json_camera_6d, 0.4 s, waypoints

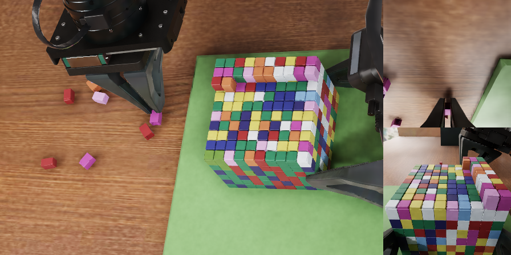R 105 1 757, -86 7 51, 16 -91 38, 81. L -33 -25 847, 31 67 67, 93 -6 -37, 6. Camera 698, -37 -41 -83
{"right": {"position": [0.105, 0.001, 0.757], "rotation": [-0.487, -0.411, -0.771, 0.158, -0.909, 0.385], "gripper": 0.081}, "left": {"position": [-0.033, -0.025, 0.847], "rotation": [0.208, -0.736, 0.644, 0.926, -0.063, -0.371], "gripper": 0.006}}

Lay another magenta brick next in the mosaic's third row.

{"right": {"position": [0.105, 0.001, 0.757], "rotation": [-0.487, -0.411, -0.771, 0.158, -0.909, 0.385], "gripper": 0.078}, "left": {"position": [-0.046, -0.048, 0.811], "rotation": [0.183, -0.793, 0.581, 0.920, -0.070, -0.386], "gripper": 0.003}}
